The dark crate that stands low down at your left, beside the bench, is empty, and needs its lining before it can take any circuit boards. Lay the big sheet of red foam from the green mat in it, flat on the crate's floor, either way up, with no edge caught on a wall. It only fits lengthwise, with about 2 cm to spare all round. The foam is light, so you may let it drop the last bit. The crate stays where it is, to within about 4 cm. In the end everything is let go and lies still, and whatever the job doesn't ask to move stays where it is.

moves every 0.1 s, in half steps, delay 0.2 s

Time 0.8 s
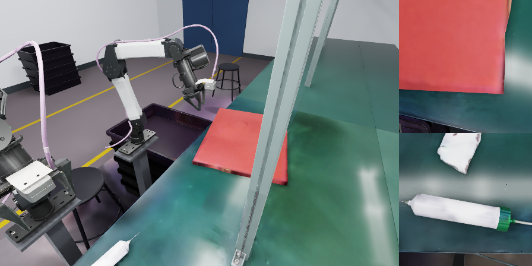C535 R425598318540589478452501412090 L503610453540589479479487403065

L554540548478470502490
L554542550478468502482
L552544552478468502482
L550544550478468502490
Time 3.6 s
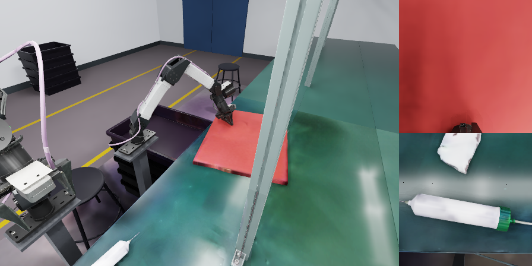C535 R425598318540589478452501412090 L546666505550584480578446467000

L460536502496496508500
L448536500498496510500
L434534498498496512500
L422534498496496516500
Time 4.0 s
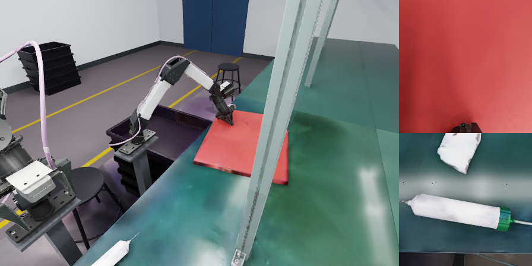C535 R425598318540589478452501412090 L547666505554582480575443467000

L412534496494496520500
L410534494494496520500
L408536490496498520500
L410534488496498520500
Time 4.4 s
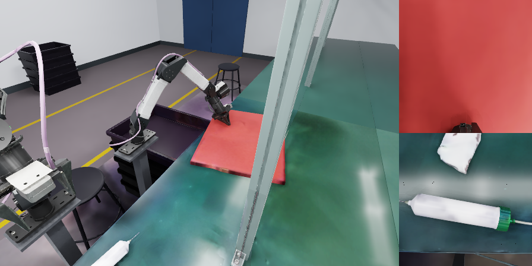C535 R425598318540589478452501412090 L542666505556581481574441467000

L412534488496498520500
L418534488496498520500
L420534490494498520500
L428534490494500520500
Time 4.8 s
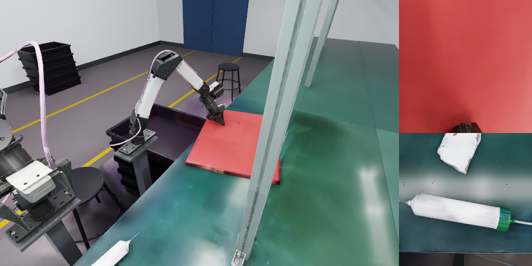C535 R425598318540589478452501412090 L534666504556581482574441468000

L434534490494500520500
L438514494490502512500
L440494498484502502500
L432476514478504492500
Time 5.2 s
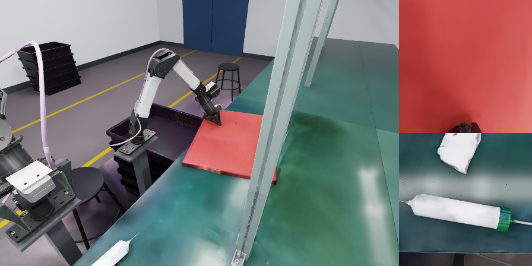C535 R425598318540589478452501412090 L529666504556580481574441467000

L434460526476508482500
L440452536476512472500
L448444538476514464500
L448450538476516460514
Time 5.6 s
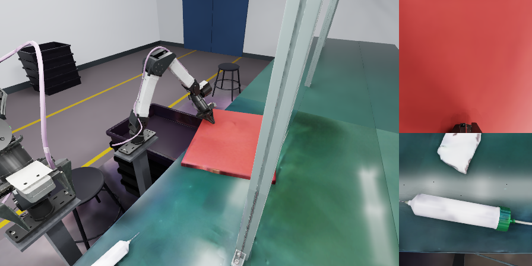C535 R425598318540589478452501412090 L521665508558578477574438473000

L450456542478518458510
L454464544478518458507
L454484542476518460513
L452496536474518460514
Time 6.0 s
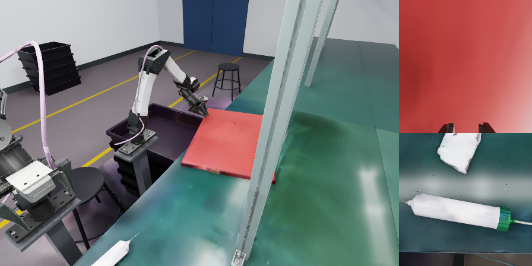C535 R425598318540589478452501412090 L511659520570564469560423478011

L456506530472516458527
L462508520474514460519
L470504510476512462510
L484502498478510466510
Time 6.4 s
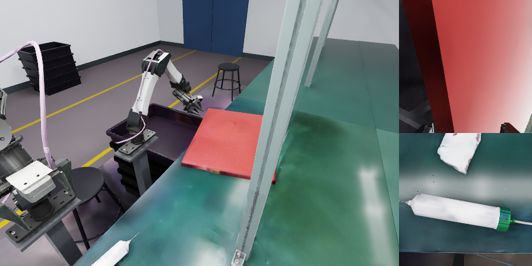C535 R425598318540589478452501412090 L503662531577549460546413481037

L492500492480508470510
L496500488480504476505
L498498490480502480500
L496496496480500482500
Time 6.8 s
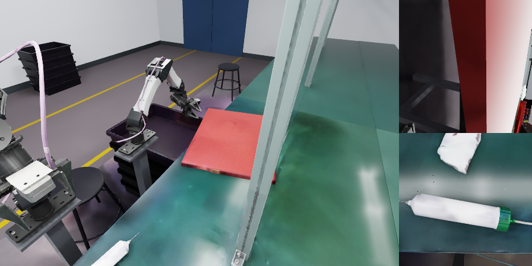C535 R425598318540589478452501412090 L501667533580537452533407484052

L496496500482498482500
L494496500480496484500
L494498498480496486500
L496492498482496488500
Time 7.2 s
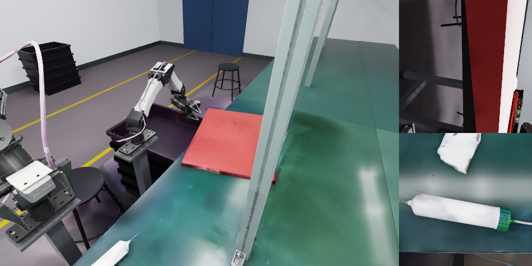C535 R425598318540589478452501412090 L500670533581530449526404485052

L498488498482494492500
L498484496484494494500
L498484500484494496500
L498484500484494496500
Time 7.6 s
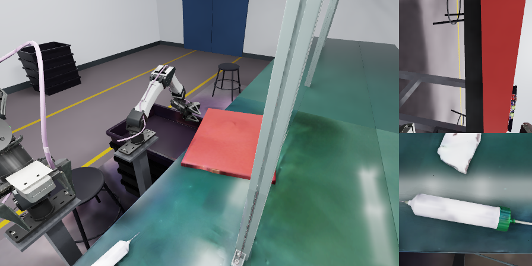C535 R425598318540589478452501412090 L500671533581526447522403487052

L498486500484492498500
L496490498486494500500
L496494498488496500500
L498496494490498502500
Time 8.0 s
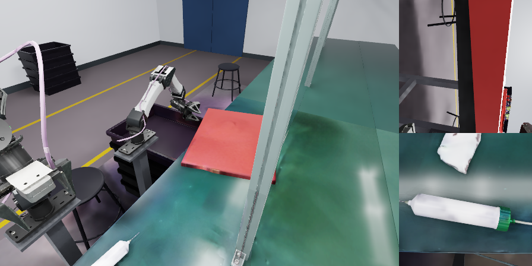C535 R425598318540589478452501412090 L500670533582523448520403489052

L500500496494498502500
hold
hold
hold
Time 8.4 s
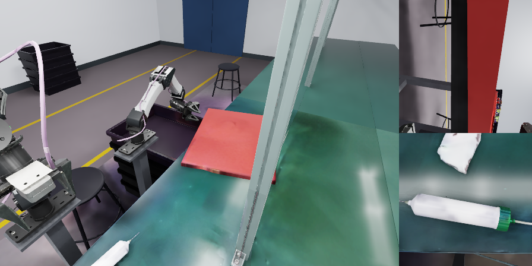C535 R425598318540589478452501412090 L500669533583520449520402494052

hold
hold
hold
L500496500
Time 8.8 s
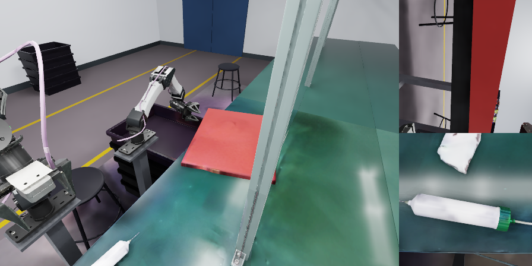C535 R425598318540589478452501412090 L500670533583520449521402496052

L500494500
L500494500
L502492502
L500492502
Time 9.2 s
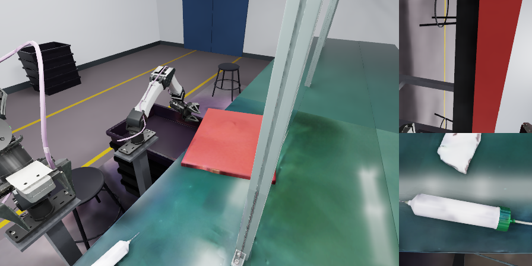C535 R425598318540589478452501412090 L500670532583520449521402496052

L528490490
L556490478502496500500
L564492476
L568494482502496496500
L562500500504494494500
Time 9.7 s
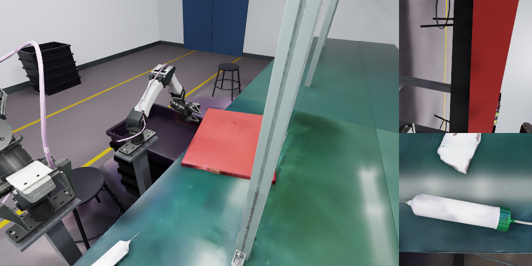C535 R425598318540589478452501412090 L502669529583522449523403496052

L544504504502492494500
L532502508502494496500
L524496514504496494460
L520492512504498492460
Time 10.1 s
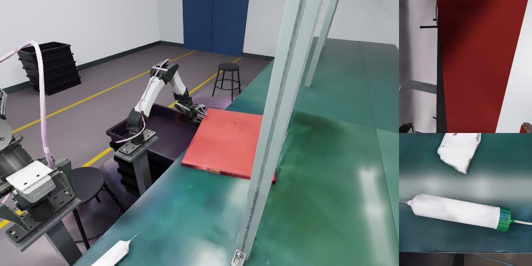C535 R425598318540589478452501412090 L509669525584523450524403497052

L514494504502500494467
L508502502502500498482
L506502498500500500484
L504502498498500500485
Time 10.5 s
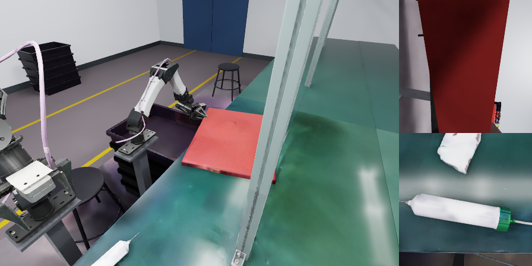C535 R425598318540589478452501412090 L512668527586521453521402495016

L504502496498500502485
L502502496498500502485
L502466496
L504432496
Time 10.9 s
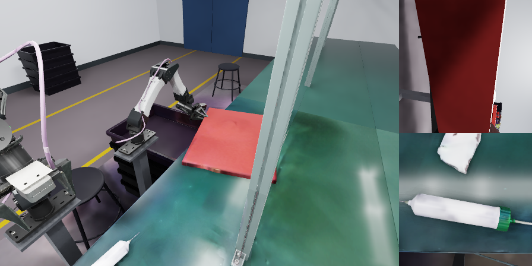C535 R425598318540589478452501412090 L512669528586521453520402494015

L504392500
L504372504
L490372518
L480376534
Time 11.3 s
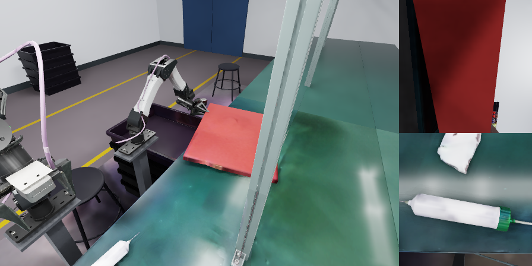C535 R425598318540589478452501412090 L513658527586521453520402493014

L472406540
L460434538494500500490
L464470520490500500490
L476500502486500500490
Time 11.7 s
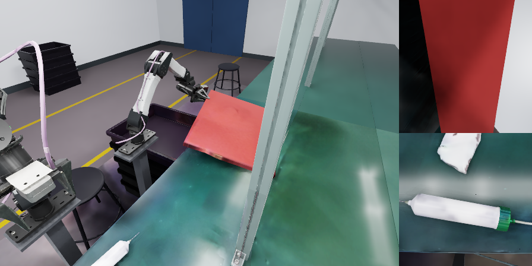C535 R425598318540589478452501412090 L513639533585524453521403490015

L486514490484502500490
L492512496488500498490
L496510500490500496490
L498506504492498496490
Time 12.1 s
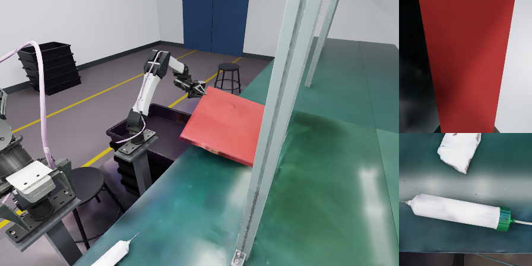C535 R425598318540589478452501412090 L510636534584524452523403491016

L500502506494498496490
L500496506496498496490
L500492508498496494490
L500492506498496494490
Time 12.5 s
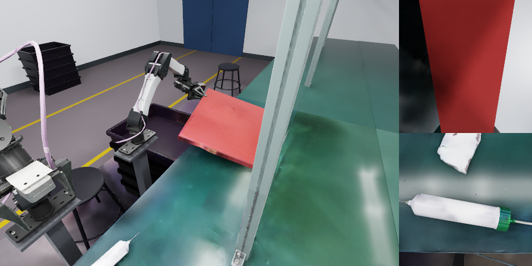C535 R425598318540589478452501412090 L509638534584524451524403494016

L500494504
L500496502
hold
hold
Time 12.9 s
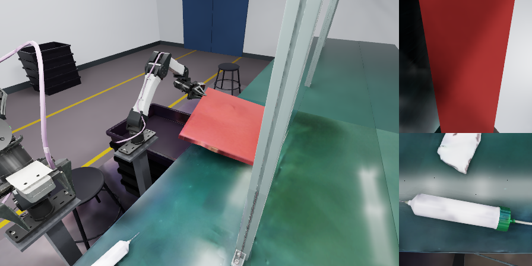C535 R425598318540589478452501412090 L509637535585521452522402495015

hold
hold
hold
hold
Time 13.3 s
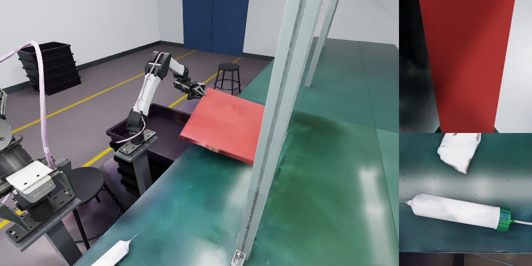C535 R425598318540589478452501412090 L509637535585521452521402495015

hold
L478498518500494500490
L454498538500486500490
L452498540500486500490
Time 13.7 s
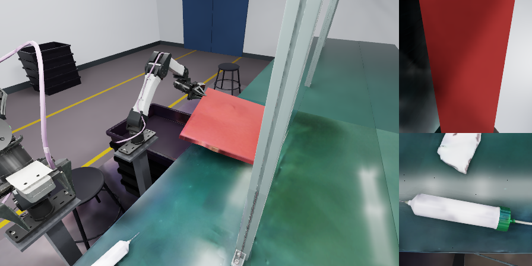C535 R425598318540589478452501412090 L509638535585521452521402495015

L444498542500482502490
L442498538500484502490
L438498538500482502490
L430492542504480500490
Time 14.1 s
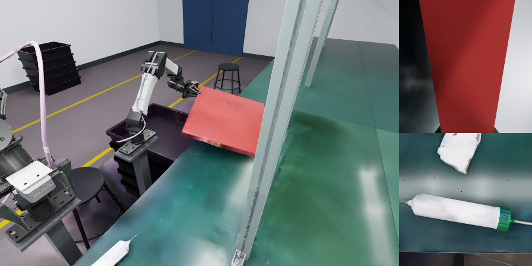C535 R425598318540589478452501412090 L501638542590520461521402498015

L424492540504480500490
L428490536504482500490
L428486532506482500490
L426486528504482502490
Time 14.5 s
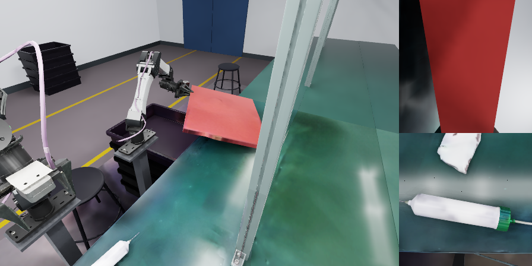C535 R425598318540589478452501412090 L489639550594520472522402502015

L426488526504482502490
L422486522502480502490
L420486520504480502490
L422484516504482502490
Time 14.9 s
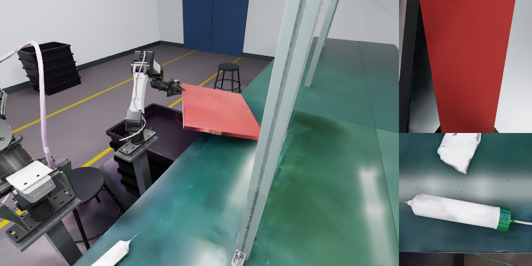C535 R425598318540589478452501412090 L476639557597520485521402504015

L420482514504482502490
L420482512504482502490
L422484508502482504490
L420486504502480504490
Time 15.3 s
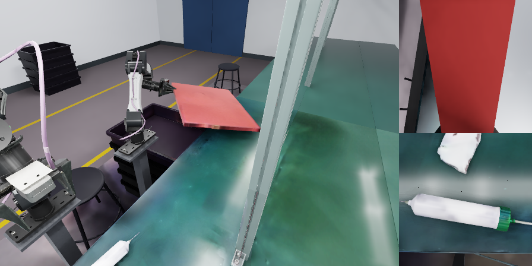C535 R425598318540589478452501412090 L464639561598520496520402507015

L420486500502480504490
L420486500504482504490
L418486500506482504490
L418488494504482504490
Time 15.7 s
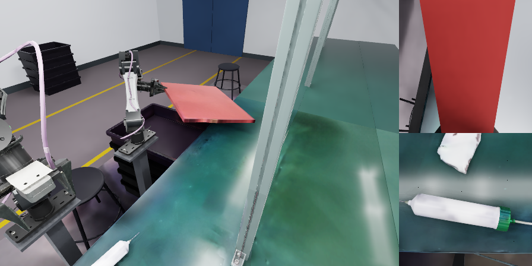C535 R425598318540589478452501412090 L448639564597519511518402511014

L422488492502482504490
L422490486500482504490
L422488482500482504490
L424486480500482504490
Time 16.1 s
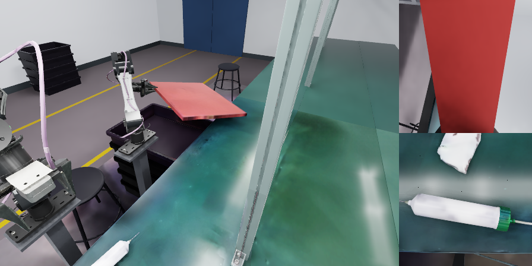C535 R425598318540589478452501412090 L433639565595519525517402511014

L422486476500482506490
L424486472500480506490
L426488470498482506490
L426490468498482506490
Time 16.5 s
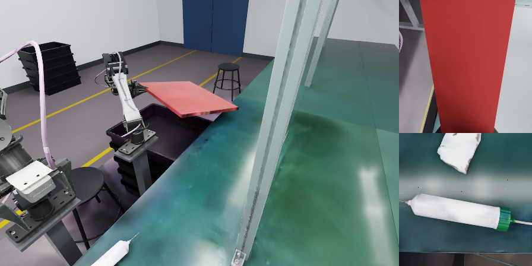C535 R425598318540589478452501412090 L418639564591518538514402513014

L424496468500482506490
L430498464498482506490
L434508458496484506490
L436518458494484508490
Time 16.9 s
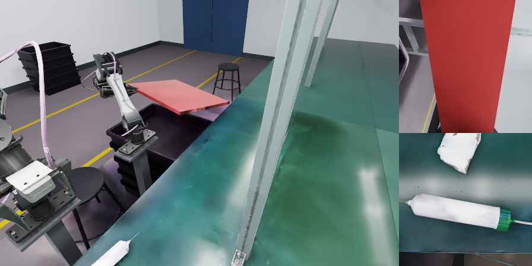C535 R425598318540589478452501412090 L404638560584518551512402515014

L440524458496486510490
L446542460494488512490
L452556462492488514490
L458568464490490514490
